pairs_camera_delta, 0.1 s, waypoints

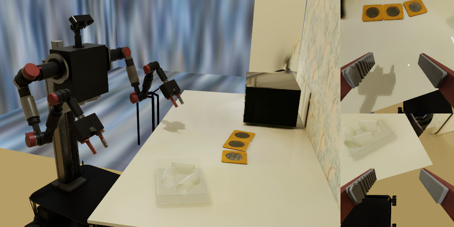R -325 160 1531, 53 85 -1, -50 30 -81, 70. L 57 -63 2145, 51 86 -1, -51 30 -81, 70. Base. Head 0 48. Camera 890, 0 -94 -34

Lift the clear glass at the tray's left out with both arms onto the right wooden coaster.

R: position x=+0 y=+0 z=+0 rotation rx=+0.0 ry=-0.3 rz=-0.3 | L: position x=+0 y=+0 z=+0 rotation rx=+0.3 ry=+0.0 rz=+0.1 | base forward=+10 left=+2 turn_left=-0.4
